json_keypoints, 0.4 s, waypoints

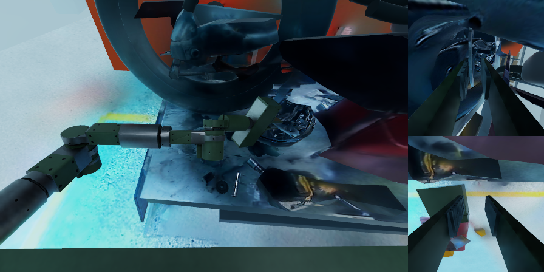R 263 -410 223, 0 0 -100, -10 -99 0, 31. L 570 -245 72, 42 -77 -48, 26 -41 88, 16. Base. Head 0 52. Camera 141 -2 555, 61 -1 -79, -1 -100 0
{"right": {"points": [262.5, -409.9, 342.6, 265.5, -384.1, 222.7, 260.3, -435.1, 222.5]}, "left": {"points": [519.7, -152.9, 129.9, 575.0, -252.7, 88.4, 565.7, -237.9, 56.5]}, "base": [0.0, 0.0, 0.000], "head": [0.001, 0.906]}

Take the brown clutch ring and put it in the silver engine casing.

{"right": {"points": [262.7, -409.6, 342.4, 265.7, -384.6, 222.5, 260.7, -434.1, 222.3]}, "left": {"points": [510.9, -144.2, 135.7, 565.3, -244.3, 94.0, 556.1, -229.5, 62.2]}, "head": [0.000, 0.905]}
